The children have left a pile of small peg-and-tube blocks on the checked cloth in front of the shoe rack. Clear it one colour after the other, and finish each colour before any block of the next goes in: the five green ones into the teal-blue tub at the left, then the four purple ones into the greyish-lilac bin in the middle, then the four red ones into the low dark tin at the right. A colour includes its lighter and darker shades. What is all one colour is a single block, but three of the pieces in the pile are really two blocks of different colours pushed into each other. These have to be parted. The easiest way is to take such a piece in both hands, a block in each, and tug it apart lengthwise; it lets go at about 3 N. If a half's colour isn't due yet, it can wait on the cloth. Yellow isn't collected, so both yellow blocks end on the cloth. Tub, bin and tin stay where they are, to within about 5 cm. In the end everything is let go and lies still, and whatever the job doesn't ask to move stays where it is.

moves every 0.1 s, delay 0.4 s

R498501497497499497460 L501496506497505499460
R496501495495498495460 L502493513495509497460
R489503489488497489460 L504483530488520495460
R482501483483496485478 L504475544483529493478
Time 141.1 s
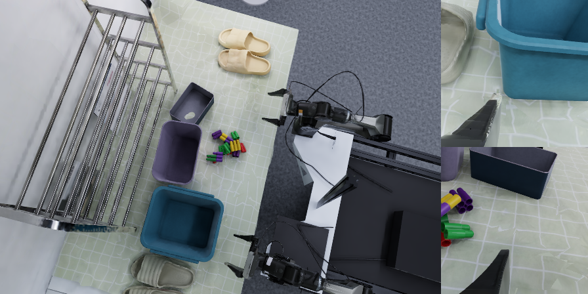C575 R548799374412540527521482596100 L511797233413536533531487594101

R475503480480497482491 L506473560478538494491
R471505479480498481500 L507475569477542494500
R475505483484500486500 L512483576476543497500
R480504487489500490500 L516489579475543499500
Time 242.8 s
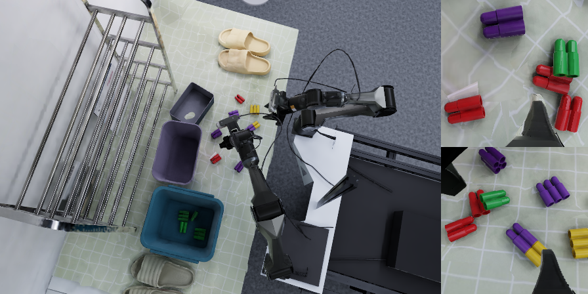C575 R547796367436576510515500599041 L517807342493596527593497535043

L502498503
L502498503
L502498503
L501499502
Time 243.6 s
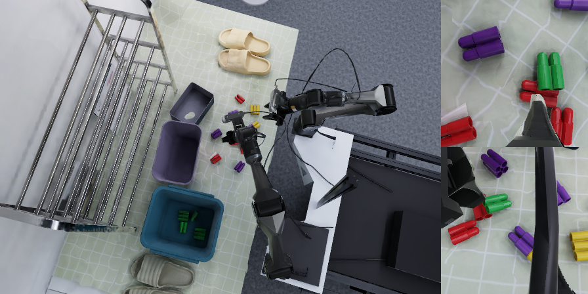C575 R547795366435575510515501599041 L519808346492595530596500528043

hold
hold
hold
hold
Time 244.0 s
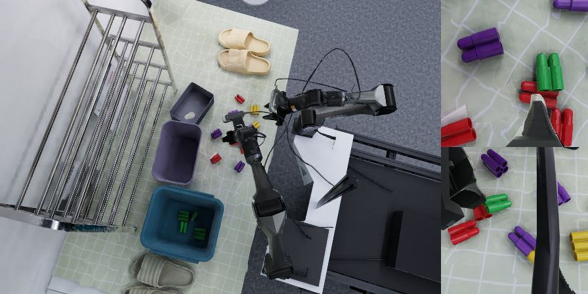C575 R547795366435575510515501599041 L520808346491595530596500527043

hold
L499507503500498500500
L498514506500496500500
L498527511501495500500
L497540515500494499500
L493544515500495499500
L490542512500495499500
L491528510501496500500
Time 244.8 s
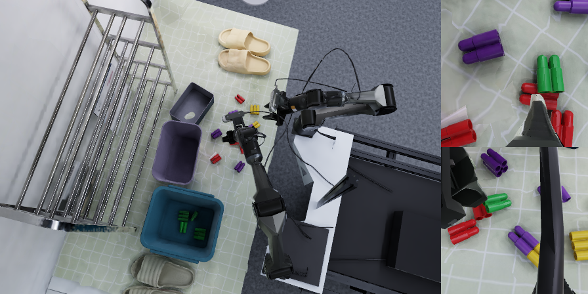C575 R547796366435575510515501599041 L519809346490595531596501528043

L491516508501497500500
L493507506
L494503504
L494502502501498500460
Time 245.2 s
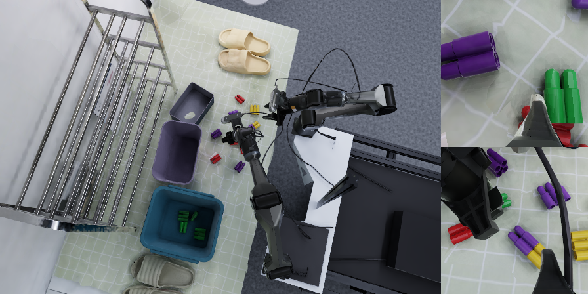C575 R547796366435575510515501599041 L519823350490595529595501531043

L494502501501498500460
L494502501501498500472
L495502501500498500474
L499496501500499500474
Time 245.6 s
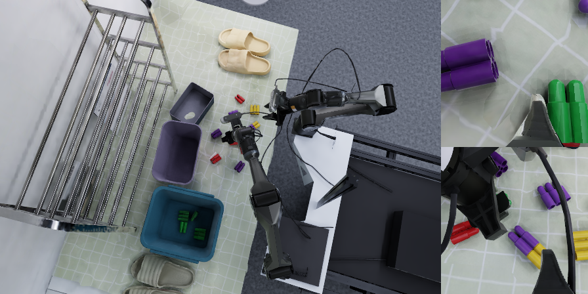C575 R547796366435575510515501599041 L518825351490595529595501532036

L503489501500501500474
L504471499501501501490
L503455497503501501490
L503451497505501501490
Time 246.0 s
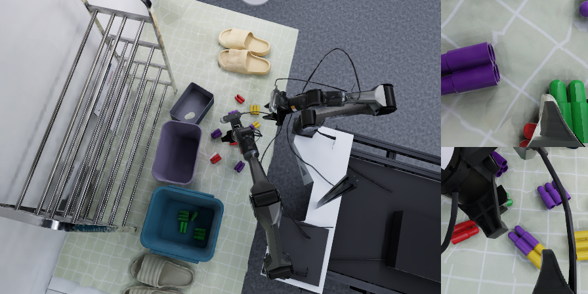C575 R547796366435575510515501599041 L518825352489595530595501532028

L503454498505501501490
L504471498503501501490
L504486498
L504494498
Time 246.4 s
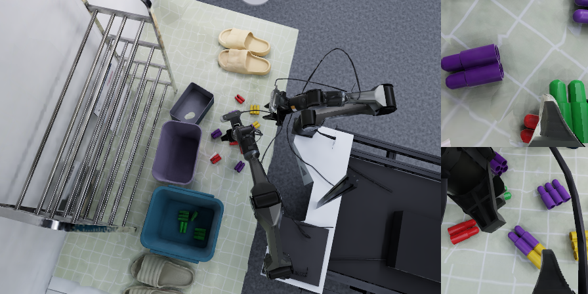C575 R547796366435575510515501599041 L517818351488594532595501533028

L504496499
L504496499
L504496499
L504496500
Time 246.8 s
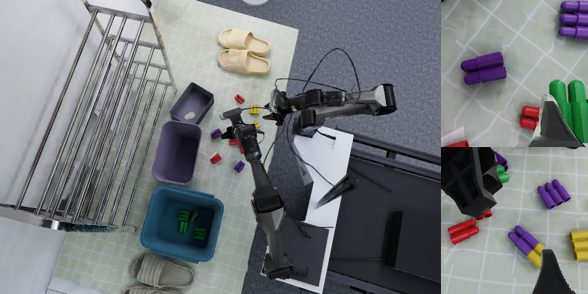C575 R547796366435575510515501599041 L517809352487593535594500533028

L503496500
L501497500
L500498500
hold
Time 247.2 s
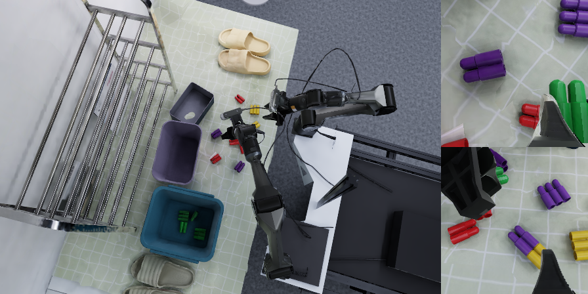C575 R547796366435575510515501599041 L518809351488593535595501533027

hold
hold
R498501499502497495500 L495497493
R497501498504493491500 L489494487498500501490
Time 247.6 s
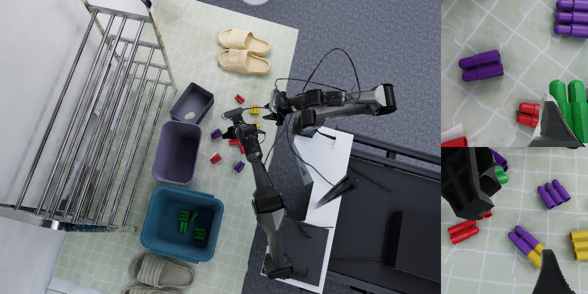C575 R547796366435575510515501599041 L518808351488593535595500532027

R491504494507484481500 L476486469496500502490
R486507491509477473500 L463480455494500504490
R480512487509469466500 L453474438493499505490
R478516485509464463500 L450470430493499506490
R478522484506463464500 L451469425493500507490
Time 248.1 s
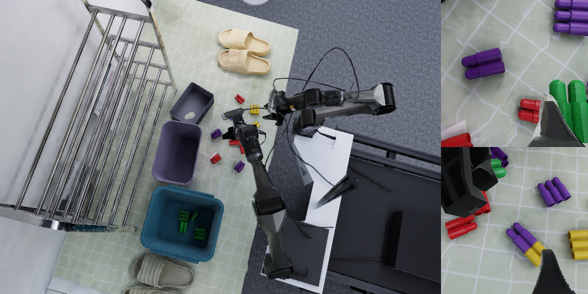C575 R546796366439579509511496599041 L518806349487593535595501531027

R480525484503464465500 L452470424493500507490
R486522486501472473500 L454474422492500508490
R491517489499479480500 L455478420492500508490
R497510492499488489500 L455485418490499508490
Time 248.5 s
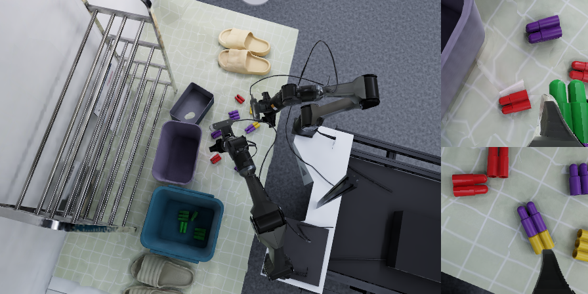C575 R539799363470595503474488596041 L504795331482594530595508531027

R500506495499494494500 L455490417490499508490
R501503496499498497500 L455500418488499507490
R501502497 L455509418487499506490
R501501498 L454523423487499504490
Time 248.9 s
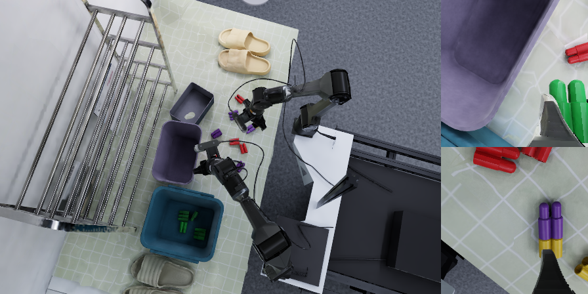C575 R534806359498600501445498584041 L488784306473593525594519530027

R501501498 L453534428487500502490
R501501498 L455548438487501500490
L456560445487503499490
L463568455489504497490
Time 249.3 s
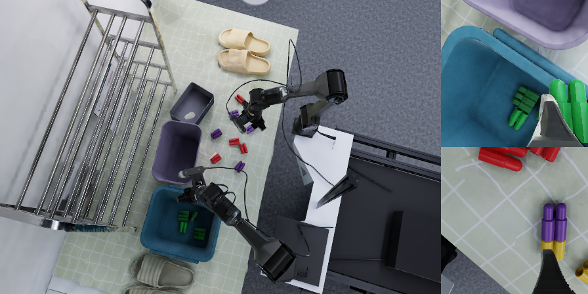C575 R534806359500600501442499582041 L474783280466593513591529528027

L468569462490505497490
L477559472493505497490
L483551479495505497490
L490536486497503498490
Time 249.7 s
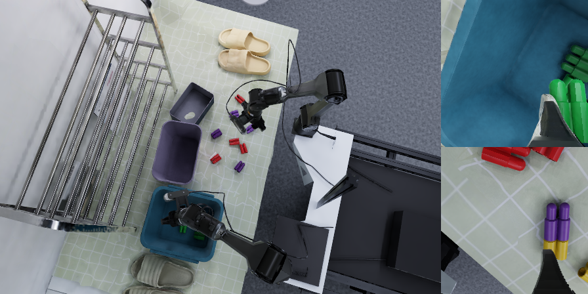C575 R534807358502600500442501582041 L460796259465594501592534522028

L494526490498502498490
L498517493
L500512495
L501510495
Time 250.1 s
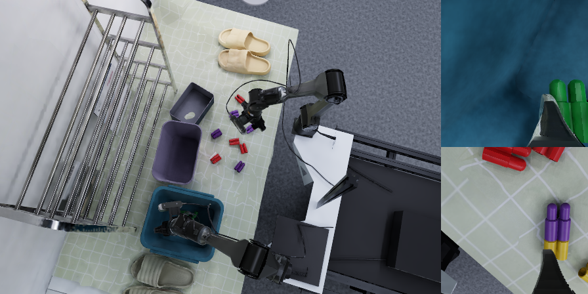C575 R534807358502600500442501582041 L452813251468595496594532514028

L502509495
L502509495
L502509495
L501508496
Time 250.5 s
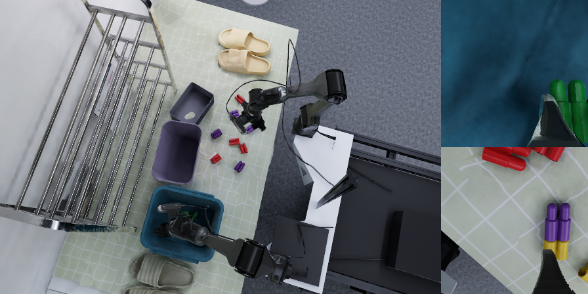C575 R534807358502600500442501582041 L451816250468595496594532512028

L501505498
L500502500
hold
hold
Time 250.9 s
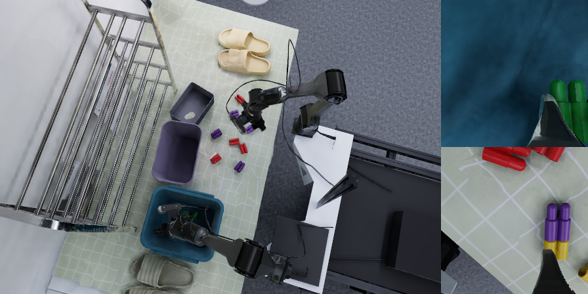C575 R534807358502600500442501582041 L451818249469595495594532512028

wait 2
R500509501 L500500500500500500517
R500518503502501501500 L500500500500500500517
R501534502 L500499500500500500514
R501546501502500501500
R501547499 L502493501
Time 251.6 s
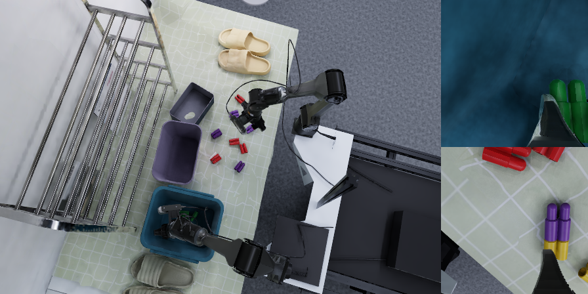C575 R534807358502600500442501582041 L452819249469595495594531512028

R500543498500499502500 L503487501
R500530499 L514471508501501500500
R500521500 L523455516502502501500
R501511500 L539443528504504502500
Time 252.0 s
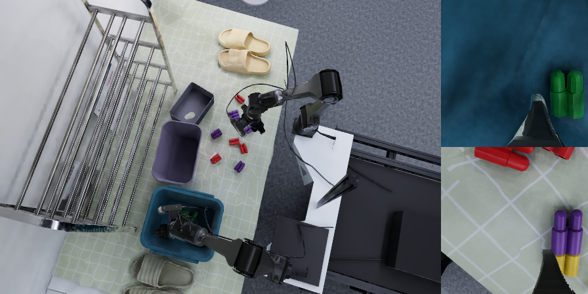C575 R535817358503600501442501582041 L452819249469595495594531512043

R502507500 L552440538505506502500
R503504500500500500460 L565445543506509502500
R503504500500500500460 L572452544507510501500
R503503500500500500472 L577463544508513500500
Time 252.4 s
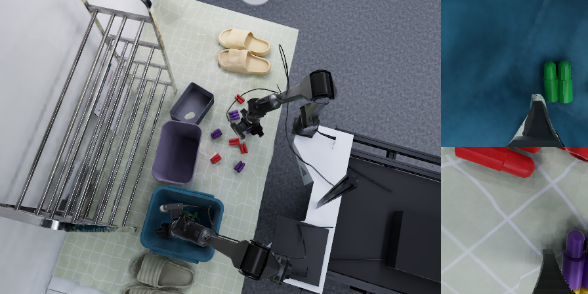C575 R534826358501600501442500581041 L455810250468595495594532511043

R503503500500500500473 L580470544509514499500
R502496500500500500473 L582482545509516498500
R501489500 L583490546509518497500
R501472500 L582503546509518495500
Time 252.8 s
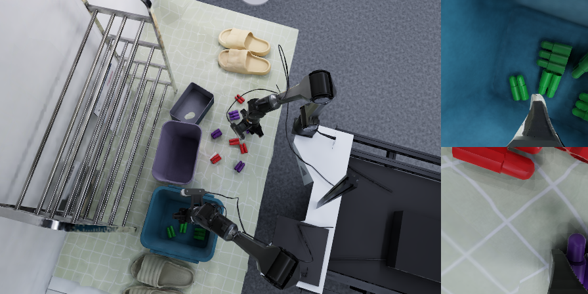C575 R534826358501600501442500581028 L474792265464593505593536501043

R499456500 L581511546510518493500
R498454500 L580520548511518492500
R499459500 L579524549512517491500
R500474501 L575526545512514490500
